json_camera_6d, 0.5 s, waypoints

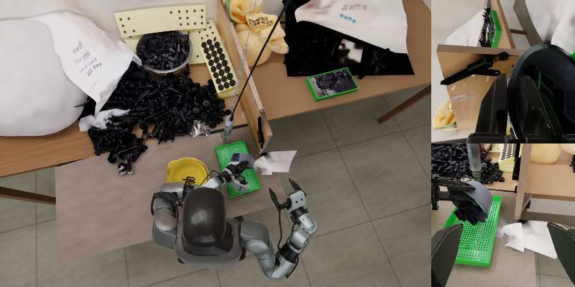R 252 164 915, -39 -73 56, 92 -36 17, 82. L 130 85 997, 78 -44 45, -13 59 79, 9. Camera 1108, 1 -34 -94
{"right": {"position": [0.252, 0.164, 0.915], "rotation": [-0.075, -0.580, -0.811, 0.916, -0.361, 0.174], "gripper": 0.082}, "left": {"position": [0.130, 0.085, 0.997], "rotation": [0.616, 0.676, -0.404, -0.130, 0.593, 0.795], "gripper": 0.009}}

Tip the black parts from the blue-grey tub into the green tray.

{"right": {"position": [0.252, 0.164, 0.915], "rotation": [-0.075, -0.580, -0.811, 0.916, -0.361, 0.174], "gripper": 0.082}, "left": {"position": [0.132, 0.100, 0.982], "rotation": [0.586, 0.759, -0.285, -0.095, 0.414, 0.905], "gripper": 0.000}}
